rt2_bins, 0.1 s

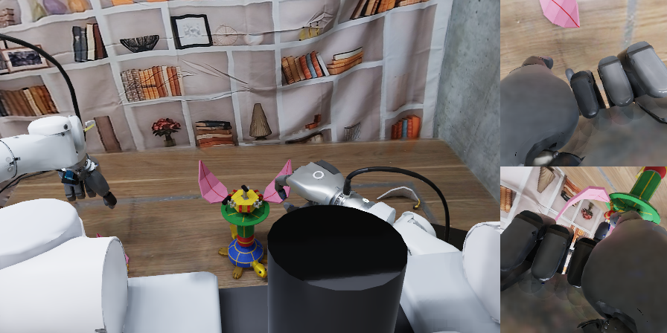R 449 -65 231, 50 29 -82, -79 -23 -57, 5, tips -27 -164 221, -25 -174 222, -7 -148 128, 12 -151 122, 32 -151 116. L 579 340 146, -23 -22 -95, 76 57 -31, 25, tips -41 151 230, -41 184 230, -12 147 136, 10 150 133, 29 151 125. Camera -204 71 813, 80 -8 -59, -10 -99 0

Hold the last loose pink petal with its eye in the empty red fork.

0 128 128 128 128 128 128 243 128 128 128 128 128 128 128 128 128 128 128 128 128 128 128 127 131 125 129 127 130 191 128 128 128 128 128 128 128 128 128 128 128 128 128 128 128
